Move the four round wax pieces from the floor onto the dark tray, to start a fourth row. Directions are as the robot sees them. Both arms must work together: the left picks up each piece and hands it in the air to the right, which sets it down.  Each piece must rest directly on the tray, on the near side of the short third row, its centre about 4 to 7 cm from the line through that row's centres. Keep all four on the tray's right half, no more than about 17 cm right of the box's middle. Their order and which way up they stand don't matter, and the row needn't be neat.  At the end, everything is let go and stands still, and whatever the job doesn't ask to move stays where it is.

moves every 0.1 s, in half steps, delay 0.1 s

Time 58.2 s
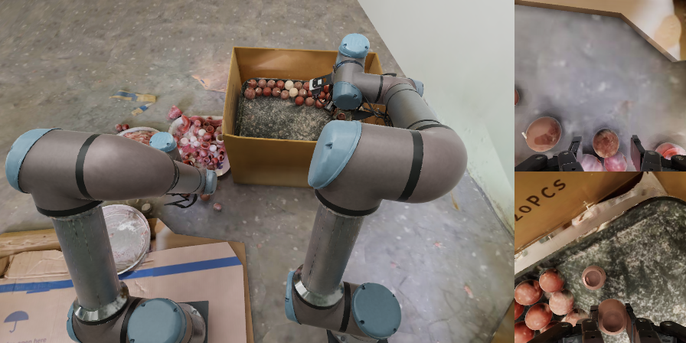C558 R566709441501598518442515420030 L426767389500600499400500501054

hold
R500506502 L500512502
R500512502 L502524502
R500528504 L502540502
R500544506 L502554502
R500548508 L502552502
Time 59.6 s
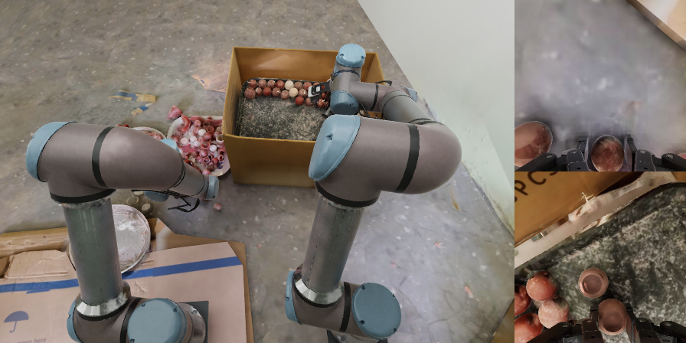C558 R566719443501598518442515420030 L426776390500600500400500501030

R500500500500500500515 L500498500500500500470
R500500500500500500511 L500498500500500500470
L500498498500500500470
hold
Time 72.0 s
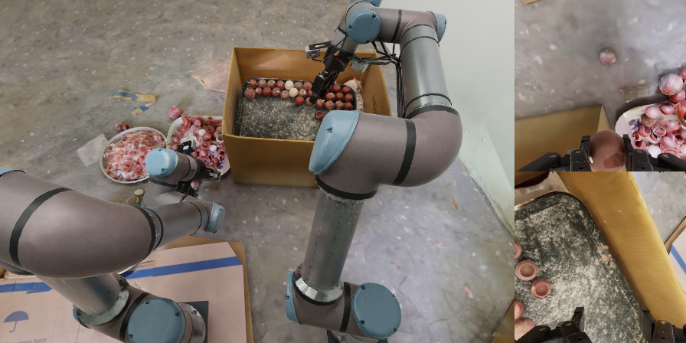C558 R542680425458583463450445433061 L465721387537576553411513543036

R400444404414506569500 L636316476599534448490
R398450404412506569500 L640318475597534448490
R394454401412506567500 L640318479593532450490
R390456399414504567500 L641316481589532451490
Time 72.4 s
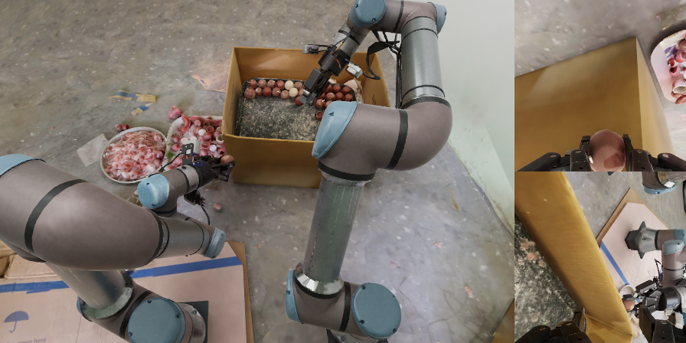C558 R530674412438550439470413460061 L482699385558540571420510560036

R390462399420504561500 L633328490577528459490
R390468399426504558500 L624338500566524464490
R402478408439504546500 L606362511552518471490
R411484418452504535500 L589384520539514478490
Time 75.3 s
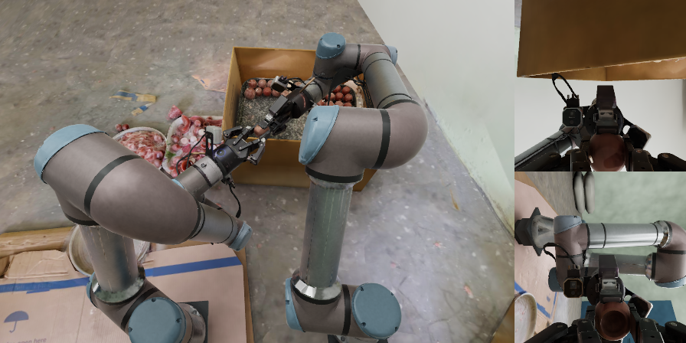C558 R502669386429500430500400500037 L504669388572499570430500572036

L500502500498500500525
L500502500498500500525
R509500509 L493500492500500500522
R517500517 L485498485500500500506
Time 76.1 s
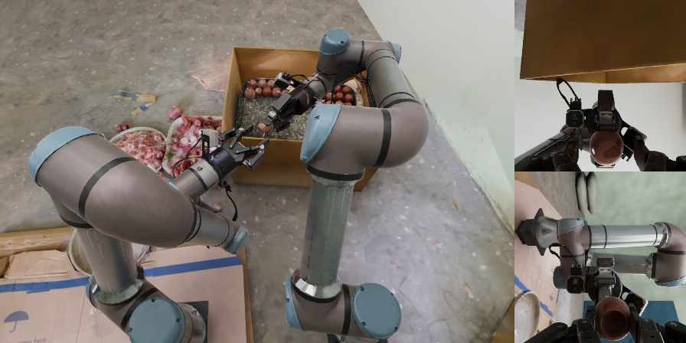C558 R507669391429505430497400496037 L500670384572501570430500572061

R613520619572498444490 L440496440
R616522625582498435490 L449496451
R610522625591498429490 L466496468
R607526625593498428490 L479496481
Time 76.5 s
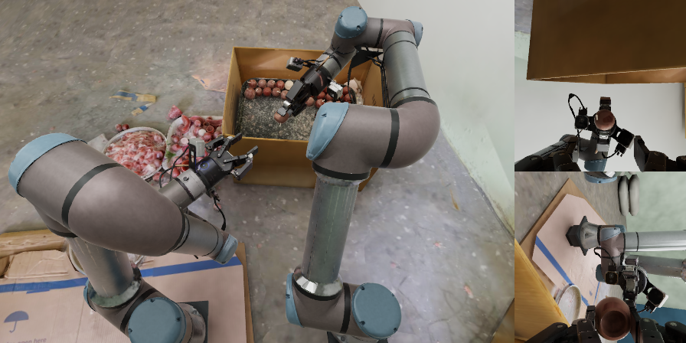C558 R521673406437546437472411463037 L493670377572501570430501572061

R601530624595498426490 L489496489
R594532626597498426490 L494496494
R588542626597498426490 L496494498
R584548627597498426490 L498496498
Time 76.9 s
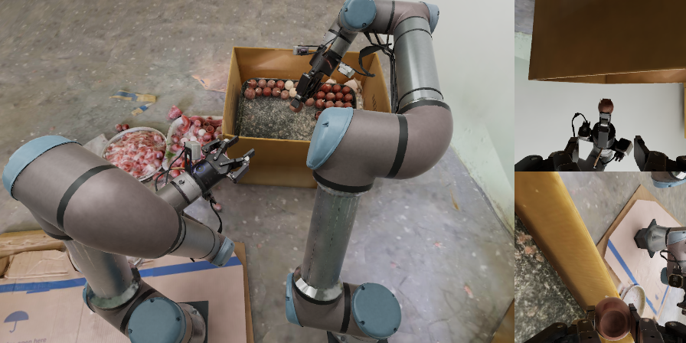C558 R532677418455579459453439436037 L492670376572501570430500572061

R578570625597498428490 L498496500
R574588625597498428490
R561612610586498435490
R550630597576498443490
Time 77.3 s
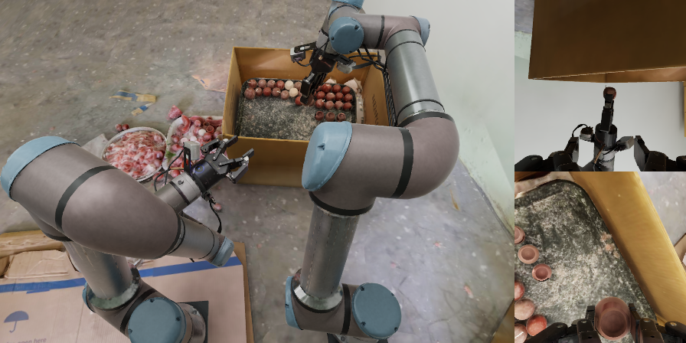C558 R541686433483598494442485420037 L492669376572500570430500572061

R533630574555500459490
R523624554536500474490
R512600535519500485490
R507582522508500493490
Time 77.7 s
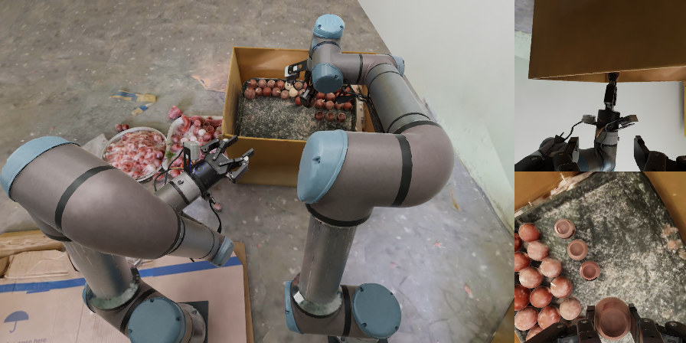C558 R545701442499599516442512419037 L492669376572500570430500572061

R503554512
R502534506
R502520504
R502512502
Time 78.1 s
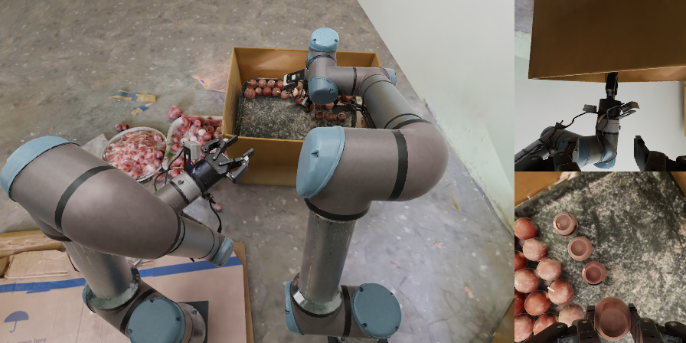C558 R545707443500598517443514419037 L492669376572500570430500572061

R502508502
R502504500
R500502500
hold
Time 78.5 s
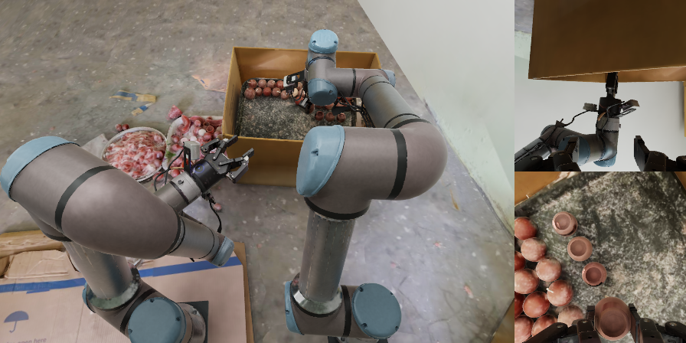C558 R545708443500598517443514419037 L492669376572500570430500572061

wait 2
R500512502
R500524504
R500540508
R499554510
R499552510
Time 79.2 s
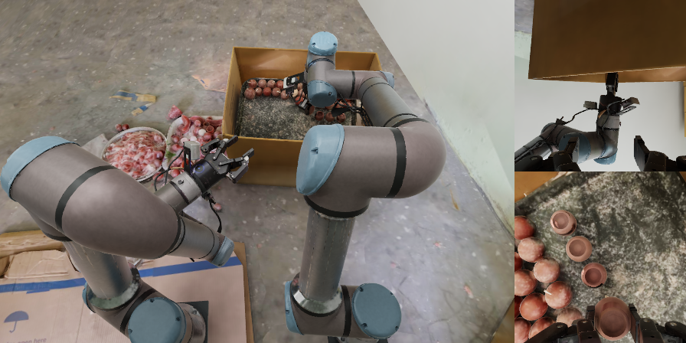C558 R545711444500599517443514419037 L492669376572500570430500572061

R500546508
R500532506
R500520502
R500512502500500500515
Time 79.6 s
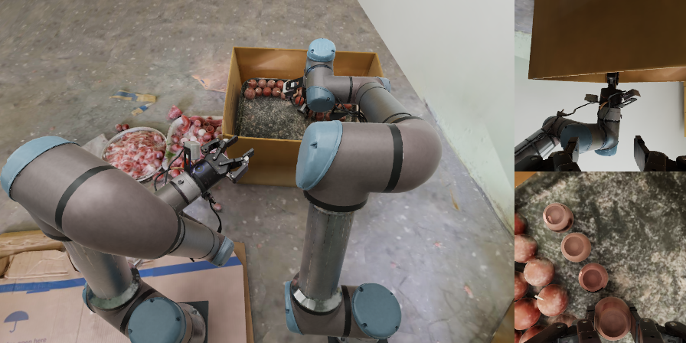C558 R545716445500599517443514419037 L492669376572500570430500572061

R500506500500500500515
R500502500500500500515
R500500500500500500515
R500500500500500500512
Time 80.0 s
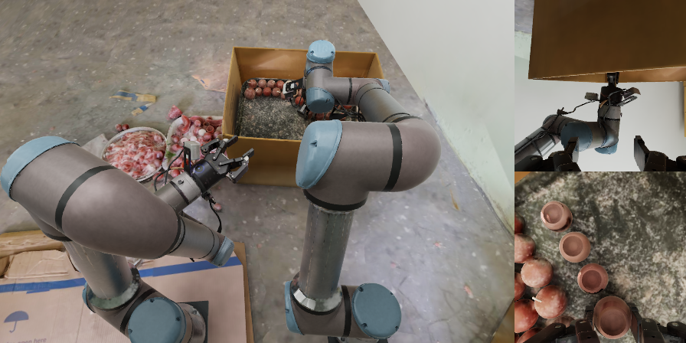C558 R545717445500599517443514419052 L492669376572500570430500572061

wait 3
R500490498
R500480496
R500452492
R499422486
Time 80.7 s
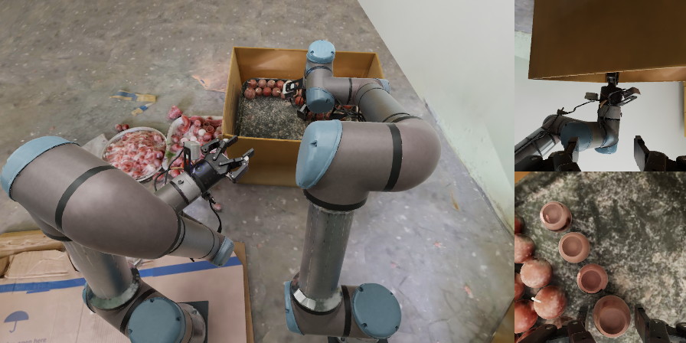C558 R545717445500599517443514419052 L492669376572500570430500572061

R499390482
R499368478
R499366478
R499372478
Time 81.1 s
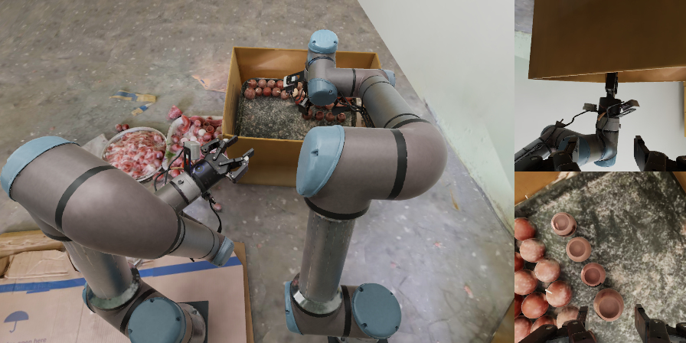C558 R545704442500599517443514419052 L492669376572500570430500572061

R501396482
R501420486
R500446492
R500466494
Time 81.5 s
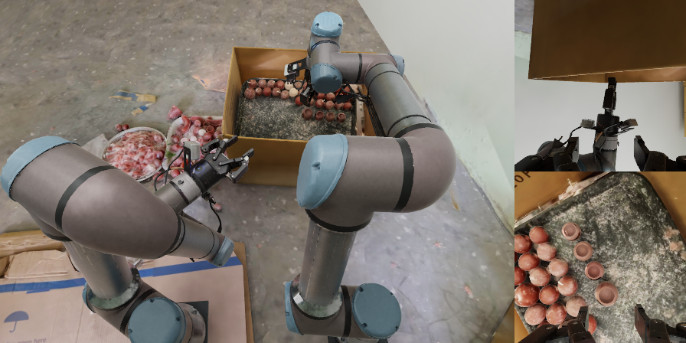C558 R545693440500599517443514419052 L492669376572500570430500572061

R500480498
R500488498
R502490500
R502492500
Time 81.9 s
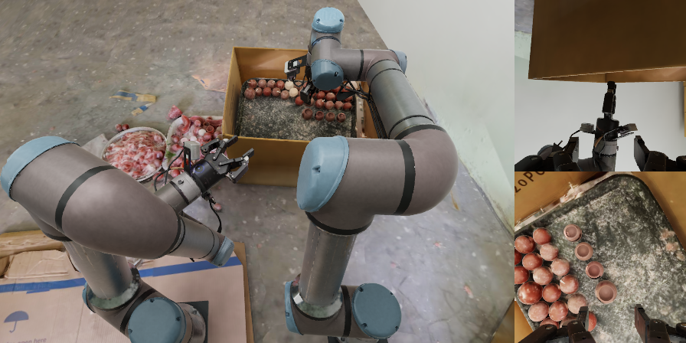C558 R545691440500599517443514419052 L492669376572500570430500572061

R502494500
R502496500
hold
hold
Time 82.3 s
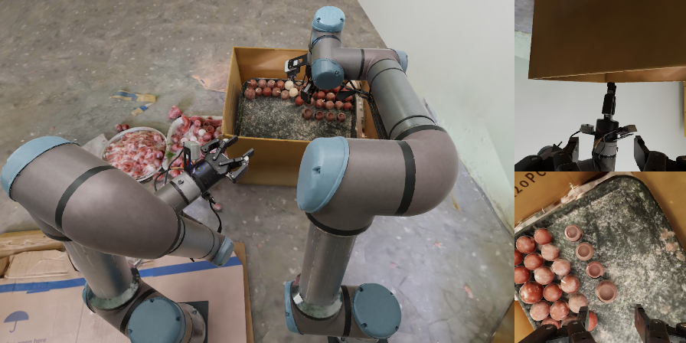C558 R545690440500599517443514419052 L492669376572500570430500572061

hold
hold
hold
hold
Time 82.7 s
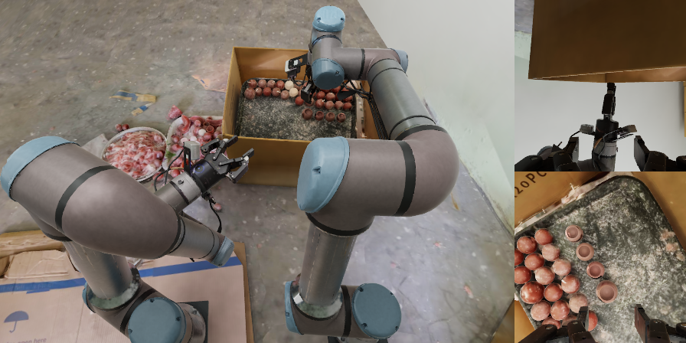C558 R545690440500598517443514419052 L492669376572500570430500572061

hold
hold
hold
hold
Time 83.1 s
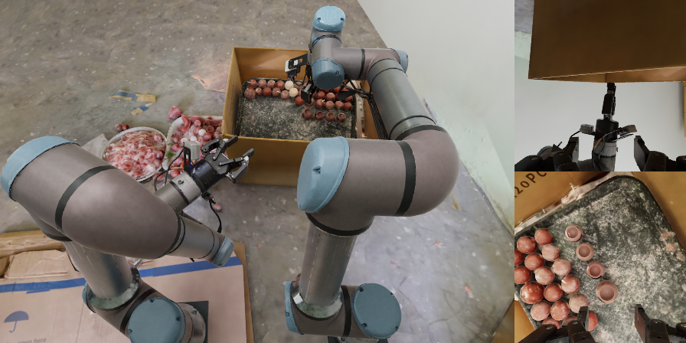C558 R545690440500598517443514419052 L492669376572500570430500572061

hold
hold
hold
hold
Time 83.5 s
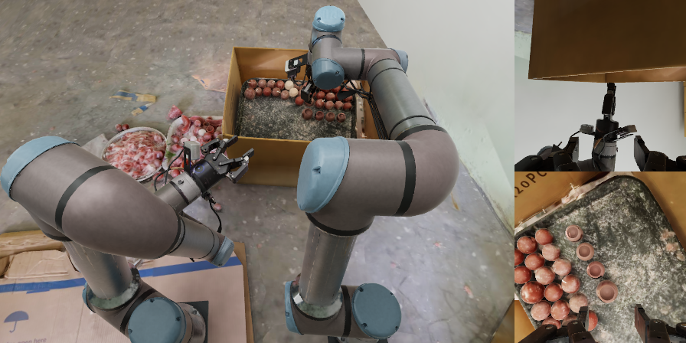C558 R545690440500598517443514419052 L492669376572500570430500572061

done
